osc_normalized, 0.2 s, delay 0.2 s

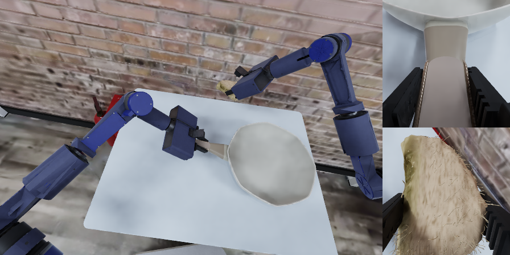R 757 -256 201, 41 37 -83, 68 -74 0, 49. L 592 -138 101, -18 -75 -63, -97 23 0, 31. Base. Head -9 59. Camera 328 -11 660, 51 -14 -85, -13 -99 8

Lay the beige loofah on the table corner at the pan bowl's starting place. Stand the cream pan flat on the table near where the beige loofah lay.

[0.000, 0.000, 0.000, -0.002, -0.003, -0.002, 0.84, -0.005, 0.000, -0.008, 0.002, 0.003, -0.005, -0.69, 0.000, 0.000, 0.000, 0.000, 0.000]
